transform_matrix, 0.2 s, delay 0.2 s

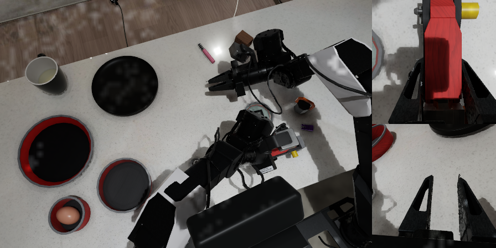R 460 -155 69, 25 92 -31, 84 -36 -40, 25. L 229 -219 42, -10 -68 -73, -99 13 2, 34. Camera 186 51 718, 29 -13 -95, -41 -91 0
right matrix: 0.482 0.840 0.250 0.460 0.158 -0.364 0.918 -0.155 0.862 -0.403 -0.308 0.069; gripper: 0.025
left matrix: -0.084 -0.991 -0.102 0.229 -0.722 0.131 -0.679 -0.219 0.686 0.017 -0.727 0.042; gripper: 0.034

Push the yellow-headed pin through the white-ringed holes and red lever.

right matrix: 0.482 0.840 0.251 0.460 0.158 -0.365 0.918 -0.155 0.862 -0.403 -0.308 0.069; gripper: 0.024
left matrix: -0.112 -0.986 -0.124 0.228 -0.686 0.167 -0.708 -0.236 0.719 0.006 -0.695 0.034; gripper: 0.000
